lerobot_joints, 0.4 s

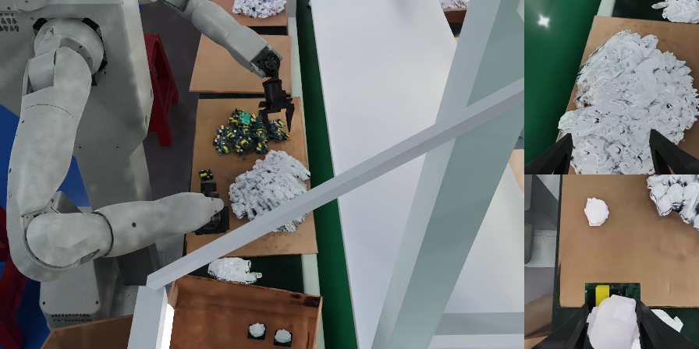R joints -22 -83 62 122 -16 -18 43, 318 -265 116, -3 45 -89, 100 6 0, 38. L joints 37 54 -63 -103 35 20 38, 513 82 163, 13 -78 -61, -99 -17 0, 62. Camera 454 -1288 1386, 0 69 -72, 100 0 0
{"right_j1.pos": -22.0, "right_j2.pos": -82.9, "right_j3.pos": 62.0, "right_j4.pos": 122.5, "right_j5.pos": -16.1, "right_j6.pos": -18.5, "right_j7.pos": 42.9, "right_grip.pos": 42, "left_j1.pos": 37.2, "left_j2.pos": 54.5, "left_j3.pos": -62.9, "left_j4.pos": -103.1, "left_j5.pos": 34.9, "left_j6.pos": 19.8, "left_j7.pos": 38.0, "left_grip.pos": 69}

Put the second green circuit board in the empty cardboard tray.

{"right_j1.pos": -21.7, "right_j2.pos": -88.1, "right_j3.pos": 61.8, "right_j4.pos": 117.9, "right_j5.pos": -19.0, "right_j6.pos": -11.4, "right_j7.pos": 42.7, "right_grip.pos": 35, "left_j1.pos": 37.2, "left_j2.pos": 54.5, "left_j3.pos": -62.9, "left_j4.pos": -103.1, "left_j5.pos": 34.9, "left_j6.pos": 19.8, "left_j7.pos": 38.0, "left_grip.pos": 69}
